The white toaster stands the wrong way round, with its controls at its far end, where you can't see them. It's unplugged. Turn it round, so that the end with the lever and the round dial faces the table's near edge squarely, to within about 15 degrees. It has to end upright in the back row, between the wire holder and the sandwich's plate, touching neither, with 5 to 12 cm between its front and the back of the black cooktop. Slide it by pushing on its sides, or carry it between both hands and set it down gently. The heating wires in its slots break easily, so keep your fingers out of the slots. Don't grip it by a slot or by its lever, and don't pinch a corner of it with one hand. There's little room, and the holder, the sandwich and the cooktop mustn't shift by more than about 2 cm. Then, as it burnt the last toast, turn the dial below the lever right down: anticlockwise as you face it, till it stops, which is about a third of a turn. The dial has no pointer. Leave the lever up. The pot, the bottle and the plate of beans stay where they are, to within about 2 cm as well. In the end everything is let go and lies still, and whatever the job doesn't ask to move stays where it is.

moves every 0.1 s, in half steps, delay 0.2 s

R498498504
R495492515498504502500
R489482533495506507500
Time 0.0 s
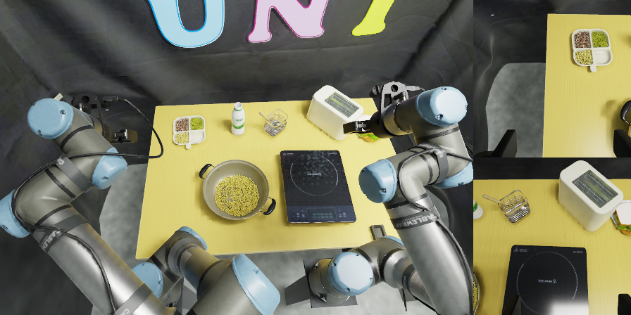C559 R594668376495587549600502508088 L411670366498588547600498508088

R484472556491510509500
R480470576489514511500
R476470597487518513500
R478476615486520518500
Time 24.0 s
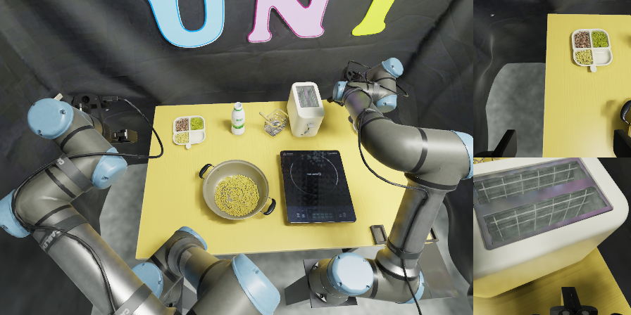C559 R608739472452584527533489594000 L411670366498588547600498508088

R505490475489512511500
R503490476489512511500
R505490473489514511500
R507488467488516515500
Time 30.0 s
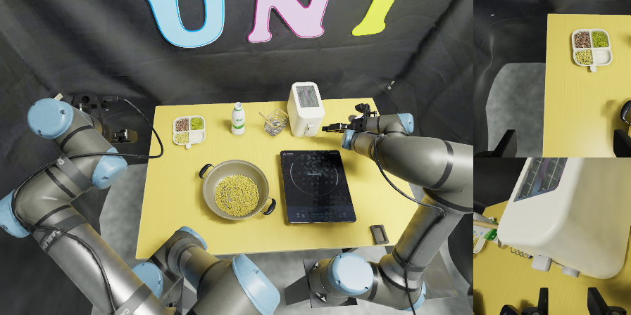C559 R598744435425557535566567534040 L411670366498588547600498508088

R474526497491514511500
R481518496495508507500
R484516498495508507500
R484516498493508507500
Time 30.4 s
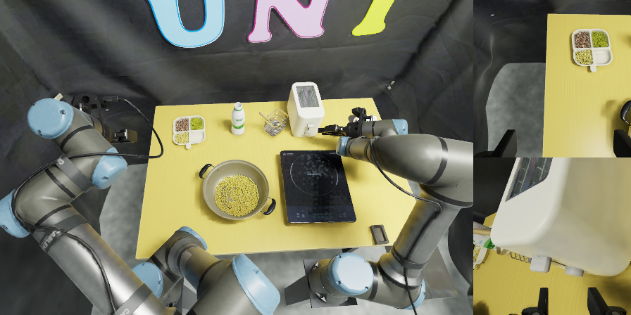C559 R594748434425554538564572525040 L411670366498588547600498508088

R480520498493510507500
R482520498493508507500
R484518498495508507500
R486516497495506507500
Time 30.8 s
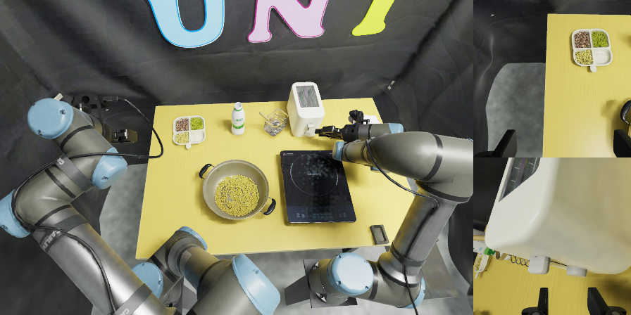C559 R591750434425552540563575520040 L411670366498588547600498508088

R486514497496504504500
R488514497494504505500
R488512497494506503500
R490512497494506503500
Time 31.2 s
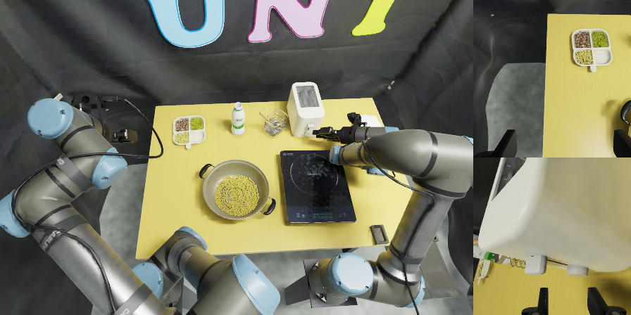C559 R589752434425551542561578515040 L411670366498588547600498508088

R490512497496504502500
R492512497496504504500
R492510497
R492510499
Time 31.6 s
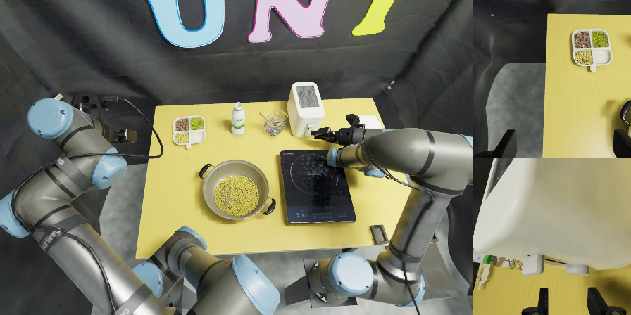C559 R588753434425550543560579511040 L411670366498588547600498508088

R492508499498502502500
R492508499
R494508497496504502500
R494510497
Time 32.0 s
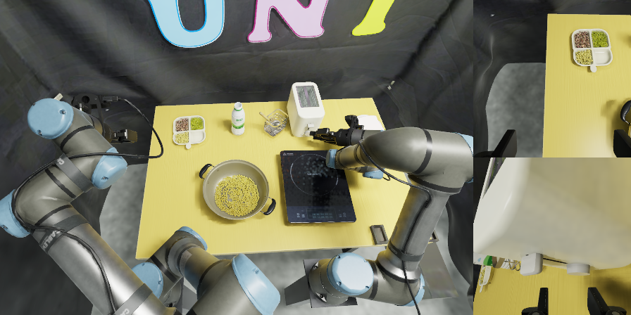C559 R586754434425549544559580510040 L411670366498588547600498508088

R494510499
R494510499498502502500
R494508499
R494508499496502502500
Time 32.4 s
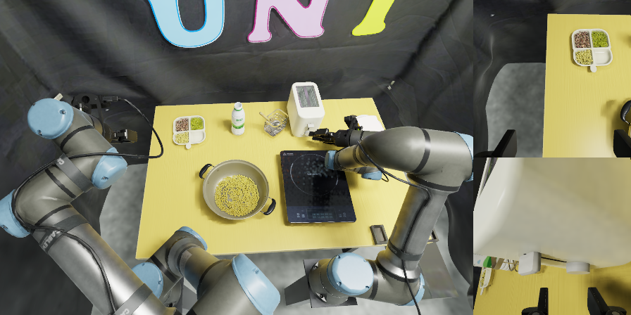C559 R586755434425549545558581508040 L411670366498588547600498508088

R494508499
R494508499496502502500
R494508499
R494506499
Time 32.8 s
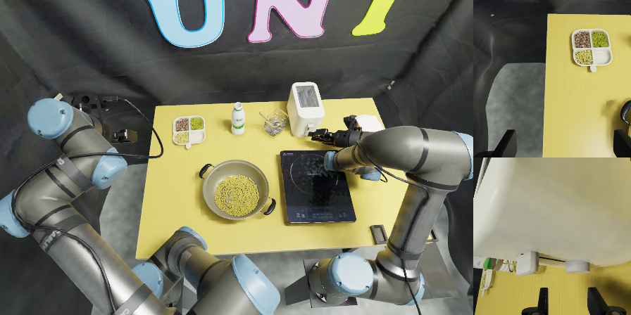C559 R585756434425549545557582506040 L411670366498588547600498508088

R496506496
R498506498
R498506498
R498504498
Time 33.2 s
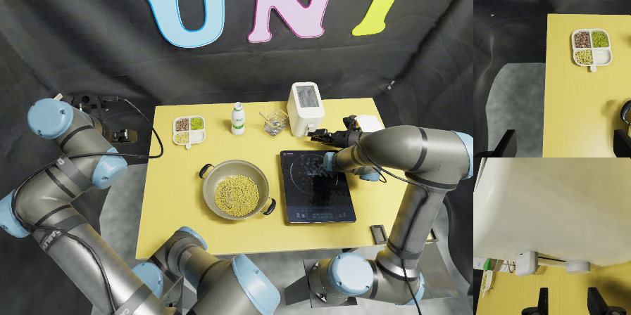C559 R584756434425549545557582505040 L411670366498588547600498508088

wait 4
R498506504500502500500
R495510509
R495512511
R495508509
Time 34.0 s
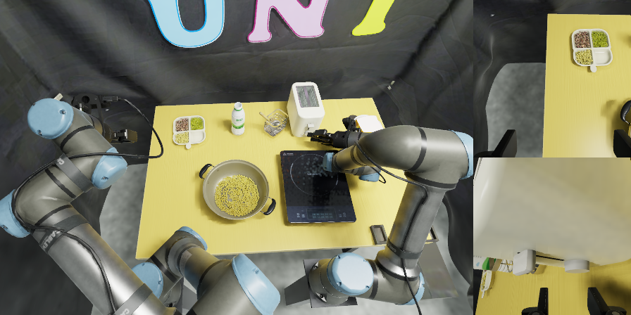C559 R584757434425549545557582505040 L411670366498588547600498508088

R497506508500502500500
R497506508
R497506508
R497504506
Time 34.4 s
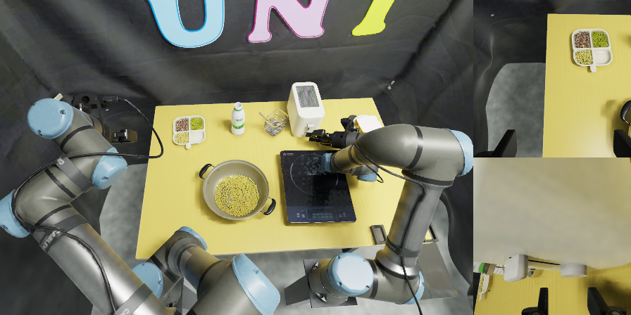C559 R583759435426549546557582504040 L411670366498588547600498508088

R497502506
R499502508
R499502508
R501502508
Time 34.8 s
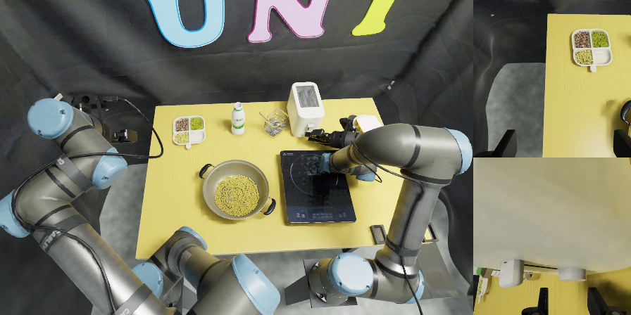C559 R583760436426549546557582504040 L411670366498588547600498508088

R501502506
R501502506
R499502506
R499502506
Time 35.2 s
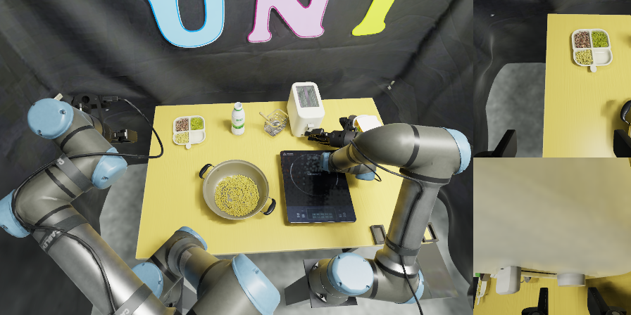C559 R583760437426549546557582504040 L411670366498588547600498508088

R499502506
R499502506
R499500506
R499500506
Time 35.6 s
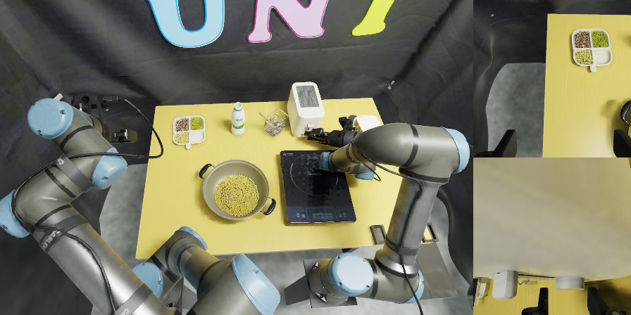C559 R582761438426549546557582504040 L411670366498588547600498508088

R501500506
R500502504
hold
hold
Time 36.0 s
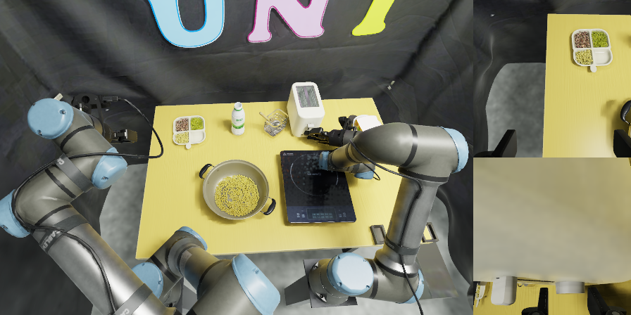C559 R582761439426549546557582504040 L411670366498588547600498508088

hold
hold
R500500502500502500460
R500500502500502500460
R500500500500502500461
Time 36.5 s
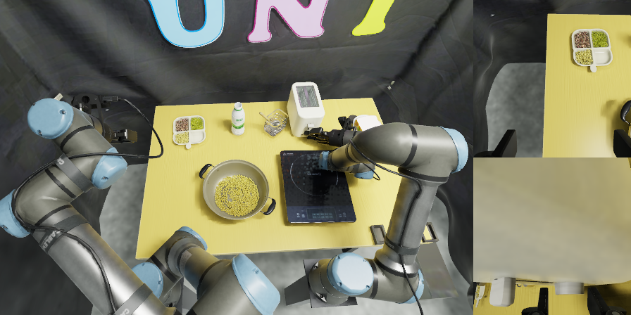C559 R582761439426549546557582504039 L411670366498588547600498508088

R500500498500500500473
R500500498500500500473
R500498500500500502473
hold
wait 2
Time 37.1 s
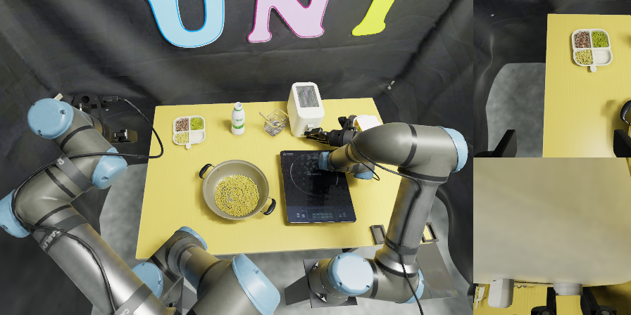C559 R582761439426549547556582504027 L411670366498588547600498508088

hold
R502496500503500486490
R502496502503500470490
R502496500502500460490
R500494502502500460490
